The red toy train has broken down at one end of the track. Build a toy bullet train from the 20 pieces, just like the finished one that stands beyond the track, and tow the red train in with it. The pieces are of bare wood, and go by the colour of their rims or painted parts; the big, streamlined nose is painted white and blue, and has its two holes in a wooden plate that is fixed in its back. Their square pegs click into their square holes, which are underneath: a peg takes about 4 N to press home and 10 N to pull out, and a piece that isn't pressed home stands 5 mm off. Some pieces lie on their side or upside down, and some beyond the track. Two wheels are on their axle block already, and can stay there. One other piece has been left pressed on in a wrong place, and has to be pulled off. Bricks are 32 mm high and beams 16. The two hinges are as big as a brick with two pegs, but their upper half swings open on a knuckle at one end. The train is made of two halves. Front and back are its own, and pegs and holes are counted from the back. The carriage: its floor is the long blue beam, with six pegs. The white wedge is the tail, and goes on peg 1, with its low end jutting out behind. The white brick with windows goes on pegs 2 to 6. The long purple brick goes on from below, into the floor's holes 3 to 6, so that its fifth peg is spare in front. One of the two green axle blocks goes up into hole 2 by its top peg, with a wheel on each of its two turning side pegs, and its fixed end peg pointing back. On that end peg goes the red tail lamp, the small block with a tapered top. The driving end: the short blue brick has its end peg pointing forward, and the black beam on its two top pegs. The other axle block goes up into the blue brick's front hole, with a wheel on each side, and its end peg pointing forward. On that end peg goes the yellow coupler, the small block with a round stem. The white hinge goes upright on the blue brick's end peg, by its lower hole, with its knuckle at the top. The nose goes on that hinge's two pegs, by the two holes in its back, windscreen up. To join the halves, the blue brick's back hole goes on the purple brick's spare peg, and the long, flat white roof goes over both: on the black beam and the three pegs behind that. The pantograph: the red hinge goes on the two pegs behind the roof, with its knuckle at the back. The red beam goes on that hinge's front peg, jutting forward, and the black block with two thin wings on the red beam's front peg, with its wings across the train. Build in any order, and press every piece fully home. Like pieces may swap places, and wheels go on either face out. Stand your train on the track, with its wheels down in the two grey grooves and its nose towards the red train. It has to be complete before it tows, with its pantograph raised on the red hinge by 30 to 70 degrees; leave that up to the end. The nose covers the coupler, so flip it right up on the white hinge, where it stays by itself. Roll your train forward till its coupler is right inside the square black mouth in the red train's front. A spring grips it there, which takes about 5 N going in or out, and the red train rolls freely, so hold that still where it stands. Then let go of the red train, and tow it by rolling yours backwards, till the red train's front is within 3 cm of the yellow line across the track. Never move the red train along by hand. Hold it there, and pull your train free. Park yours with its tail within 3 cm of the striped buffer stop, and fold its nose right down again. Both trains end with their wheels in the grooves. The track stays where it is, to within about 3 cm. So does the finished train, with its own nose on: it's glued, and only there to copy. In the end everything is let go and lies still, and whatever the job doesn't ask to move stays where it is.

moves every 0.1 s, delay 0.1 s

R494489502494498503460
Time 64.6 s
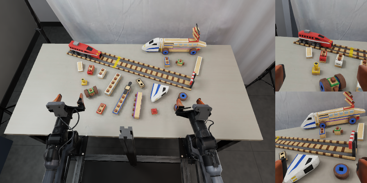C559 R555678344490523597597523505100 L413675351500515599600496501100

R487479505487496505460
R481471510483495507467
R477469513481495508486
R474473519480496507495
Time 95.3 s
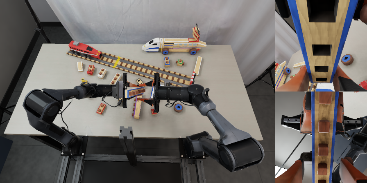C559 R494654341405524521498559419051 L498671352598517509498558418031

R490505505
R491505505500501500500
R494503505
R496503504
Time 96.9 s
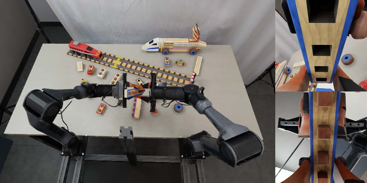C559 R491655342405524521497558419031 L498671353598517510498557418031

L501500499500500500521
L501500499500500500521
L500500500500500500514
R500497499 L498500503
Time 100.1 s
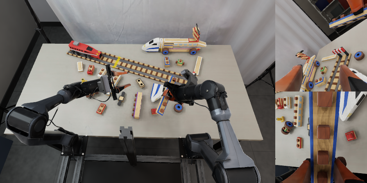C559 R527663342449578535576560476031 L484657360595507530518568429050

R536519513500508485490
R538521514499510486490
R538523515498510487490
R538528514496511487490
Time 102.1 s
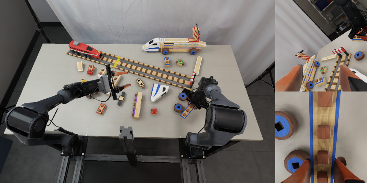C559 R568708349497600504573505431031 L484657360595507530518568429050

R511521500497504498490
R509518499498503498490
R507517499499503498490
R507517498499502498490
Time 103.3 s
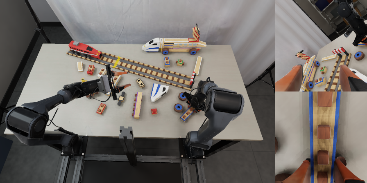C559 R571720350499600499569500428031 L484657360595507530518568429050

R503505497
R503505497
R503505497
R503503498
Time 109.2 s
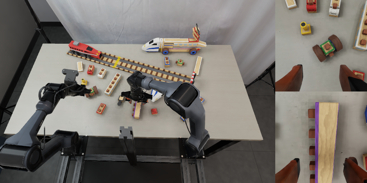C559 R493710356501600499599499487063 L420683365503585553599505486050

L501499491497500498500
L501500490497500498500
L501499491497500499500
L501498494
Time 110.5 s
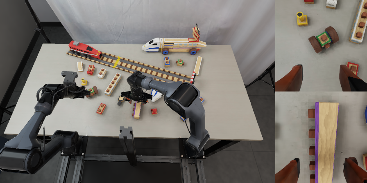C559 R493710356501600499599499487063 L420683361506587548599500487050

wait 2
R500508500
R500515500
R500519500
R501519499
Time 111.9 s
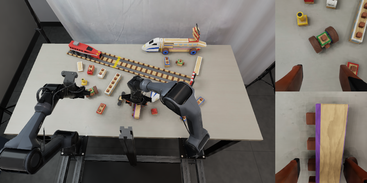C559 R492719357500600500599500486063 L420683361506587548599501487050

R502504498499500499494
R503504497499500499494
R503503497499500499469
R502502498500500500472
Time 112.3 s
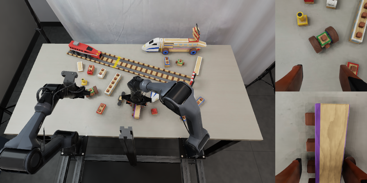C559 R492720357500600499599499486051 L420683361506587548599501487050

R501501499500499500485
R501501499500499500487
R501501499500499500487
R501501499500500500487
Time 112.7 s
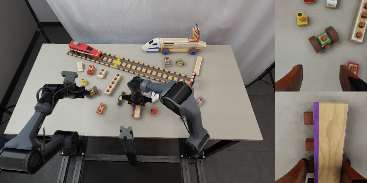C559 R492720356500600499599499486043 L420683361506587548599501487050

hold
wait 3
R500490499
R499479499500500501490
R486476500503500508490
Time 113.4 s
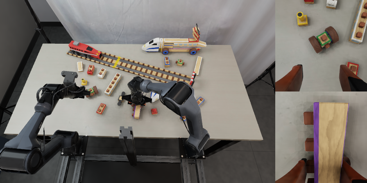C559 R493720356500600499599500486043 L420683361506587548599501487050

R472475502507501516490
R463478505510502522490
R460481507512503524490
R461479509513504524490
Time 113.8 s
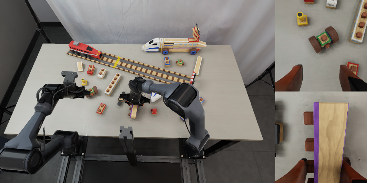C559 R486716356487599505598514485043 L420683361506587548599501487050

R463477511513504524490
R467474513514505524490 L513500505498508499500
R469472514515506524490 L526500509496515498500
R474470516516508523490 L538500512494521497500
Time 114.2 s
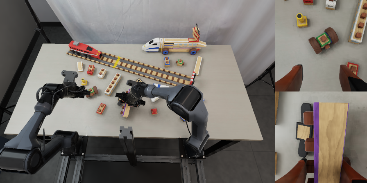C559 R477713357465592518591538483043 L421682362507587548599501484050

R478468517516509522490 L545502511493523495500
R484467519516510521490 L547503510493524495500
R488465520517511521490 L548504509493524495500
R495465521517513520490 L548503507494524495500
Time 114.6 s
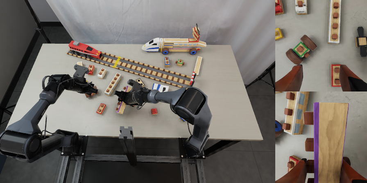C559 R472708361451579536580557483043 L434682366521590539591496459050

R501465521518513519490 L549504505494524494500
R501470517513509513490 L534504502495517496500
R505471517514510512490 L535504501496516495500
R510470518516511512490 L539504501496518495500
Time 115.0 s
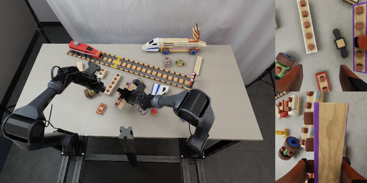C559 R474702365446565554569571483043 L447682368532590528579491439050

R509473516514509510490 L532504500496515496500
R514472516515510509490 L535504499496516495500
R519471516517512509490 L540504498496518494500
R515473514514510507490 L534504498497515495500
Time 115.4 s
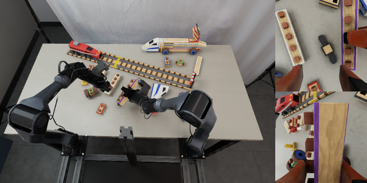C559 R479699369449554567562577486043 L457683368540590519567486427050

R518473513514510506490 L534504496497515494500
R519474512515509505490 L533505496497514494500
R521475511515510505490 L533505495497514494500
R514478510512507505490 L525504495497510496500
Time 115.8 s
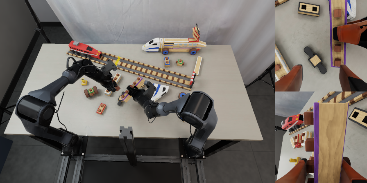C559 R487695371456543579558580489043 L467684368547587511553482417050

R511479508510506504490 L521503495498508496500
R509480506509505503490 L519503495498508497500
R509481506509505503490 L519503495498508497500
R508481506509504503490 L517503495497507497500
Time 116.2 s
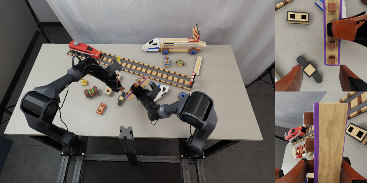C559 R492693373461536585557581491043 L473684368551586507545480413050

R506482505508503503490 L515504495497505497500
R505483505507503503490 L514503495497505497500
R505483505507503503490 L514503495497505497500
R505483505507503503490 L514503495498505497500
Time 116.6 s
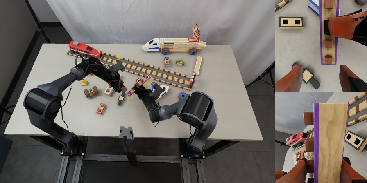C559 R496692373464532588557582493043 L477685368553585503540479411050

R503484504506502502490 L511503495498504498500
R500485504505501502490 L508503495498503498500
R498486503504501503490 L506502496498501499500
R497486503504500503490 L505502496
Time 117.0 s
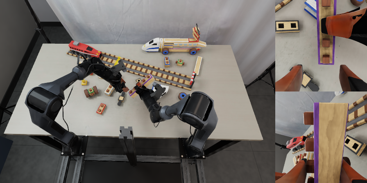C559 R497691374466530589558582494043 L478685367554584502536479409050

R497486503504500503490 L504502496497501499500
R496486503504500503490 L504502497
R496488502503500502490 L503502497
R496492502 L502501498
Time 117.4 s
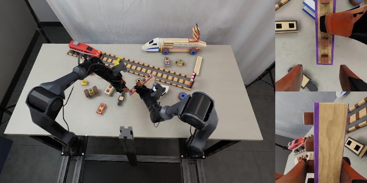C559 R498689374466528590557582495043 L479685367554584500536477409050

R497494502 L501501498
R498497502 L501500499
R499498501
hold
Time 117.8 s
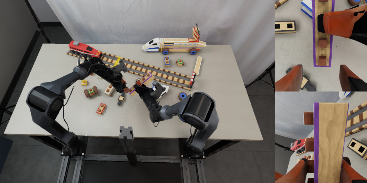C559 R497688374466527590556583497043 L480685367554584499535476410050

hold
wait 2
L505507501
L509513501
L509512502
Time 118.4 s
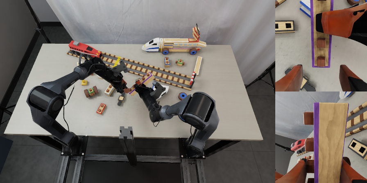C559 R497688374466526590556583497043 L480686366554584498534475409050

L508513503500500500500
L507513503
L507513503
L506511503
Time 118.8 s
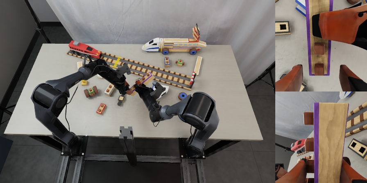C559 R497687374466526590556583497043 L483690366554584496533474409050

L505510503
L504509502
L504510501
L503510501
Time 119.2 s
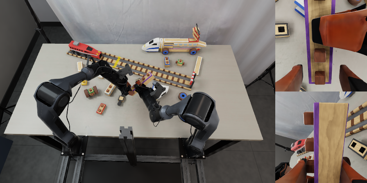C559 R497687374466526590556583497043 L486692366554584496533474409050

L501508501
L500506501
L499504501500499500494
L499504501500499500494
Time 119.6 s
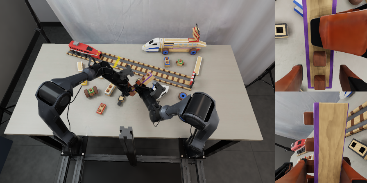C559 R497687374466526590556583497043 L487694366555584496533474409049

L499503501500499500469
L498503501500499501472
L498502501500499501485
L499502500499500501486
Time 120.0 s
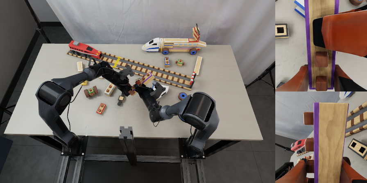C559 R497687374466526590556583497043 L487694366555584496533474409031

L499502500500500501486
L499502500500500500486
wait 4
R500500500501500500521
R500500500501500501521
R500500500500500501514
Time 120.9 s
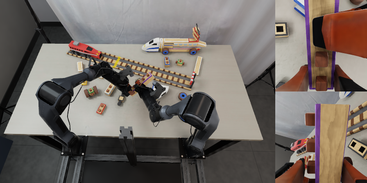C559 R497687374466526590556583497055 L486695366554584496534474410031

L501496502
R504499490 L501495502
R508496480 L501495502
R514479482499496500500 L501495502
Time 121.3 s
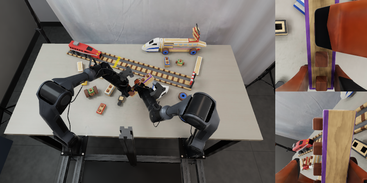C559 R497686373465525590555584497063 L486696366554584495534473410031

R519462489499493500500 L501496501
R520447497502489497500 L501497501
R521442501505487493500
R524452501506487485500
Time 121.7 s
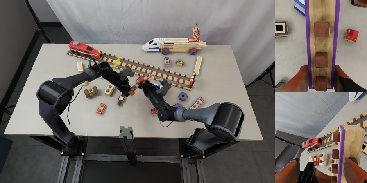C559 R502672370458523588552585502063 L486695366554584496533474409031

R526457501507488480500
R528472500506490476500
R529484500505492475500
R529499499501494474500
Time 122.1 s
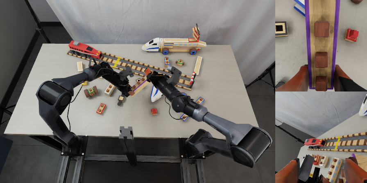C559 R511657371452525584566574516063 L486695366554584496533474409031

R530507500499496474500
R532515499496497474500
R534519498494498475500
R535523496492499475500
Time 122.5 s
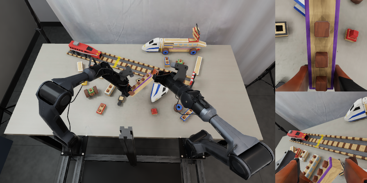C559 R521658371458539582583553518063 L486695366554584496533474409031

R536525495491499477500
R537527493489500478500
R537528491488500479500
R526520492491500485500
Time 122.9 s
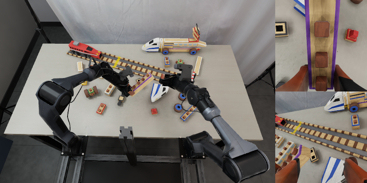C559 R532666369469557576593533514063 L486695366554584496533474409031

R527520490490500486500
R530521488488500486500
R526518489490500488500
R526519486489500488500
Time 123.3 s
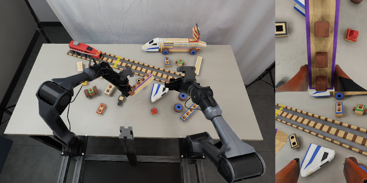C559 R541672366479569569598519511063 L486695366554584496533474409031

R526519485488501489500
R526519484488501489500
R518513489491500493500
R515511490492500494500
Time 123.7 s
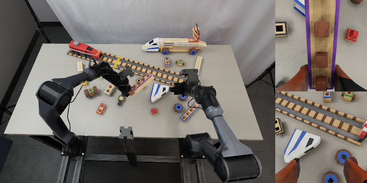C559 R549677361487578561599509509063 L486695366554584496533474409031

R514510490493500495500
R513511489492501496500
R512510490493501496500
R510509490493501496500
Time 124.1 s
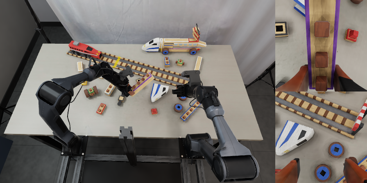C559 R552679359491582556600505508063 L486695366554584496533474409031

R510509491494501497500
R509508492494501497500
R509508492494501497500
R508508492494501498500
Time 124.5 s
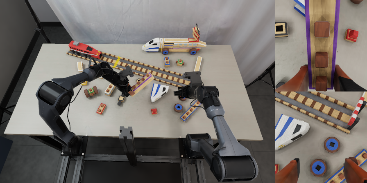C559 R555681357494585553600502508063 L486695366554584496533474409031

R507507493495501499500
R504506495496500499500
R502505496497500500500
R501505496497501500500
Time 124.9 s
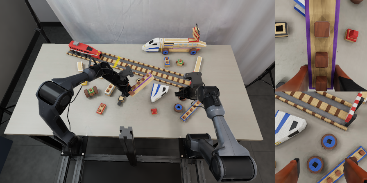C559 R556681356496586551600500508063 L486695366554584496533474409031

R501505496497501500500
R501505496497501500500
R501504497
R501503497
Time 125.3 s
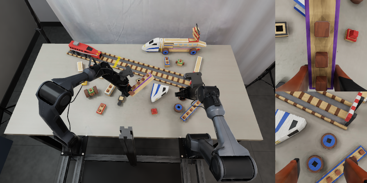C559 R556682355496586551600500508063 L486695366554584496533474409031

R501502498
hold
hold
L494508489499502506490
L489517477498504512490
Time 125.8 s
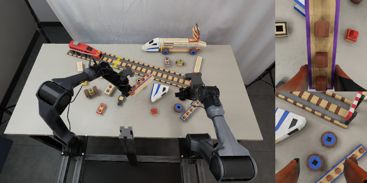C559 R556682355496587550600500508063 L486695366554584496533474409031

L489517477498504512490
L484522472498505515490
L479524470498506517490
L482520475498505515490
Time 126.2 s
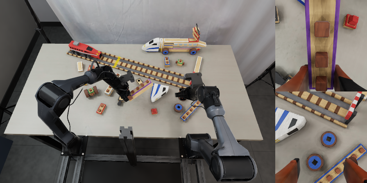C559 R557682355496587550600500508063 L483699359543590493533478408031

L478521475500506516490
L474522473501506518490
L469523471502507521490
L468523474503507521490
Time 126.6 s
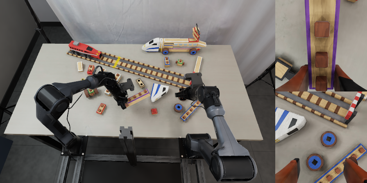C559 R557682355496587550600500508063 L477705352527596492530484406031

L476516483503506515490
L477514487504505514490
L478513490505505513490
L479514490505505512490
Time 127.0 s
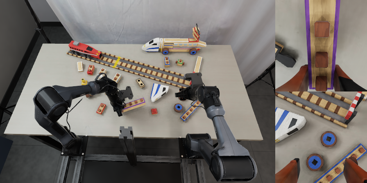C559 R557682355496587550600500508063 L470709346511599495527492404031

L484511493503504509490
L488511495502503506490
L491512497502502505490
L491513497502502505490
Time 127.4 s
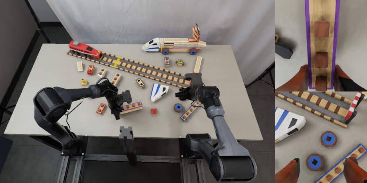C559 R557682355496587550600500508063 L466712344503600499524498403031

L491513497502503505490
L492514497501502504490
L493515497500502504490
L494516497499501503490
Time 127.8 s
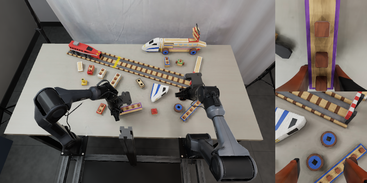C559 R557682355496587550600500508063 L465714344502600502523501403031

L494513497499502503490
L494510497499502503490
L494508497499502503490
L494507497499502503490
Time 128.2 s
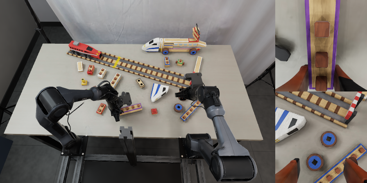C559 R557682355496587550600500508063 L465716344502600502523501403031

L494507497499502504490
L495506497499501503490
L497503498
L497502498
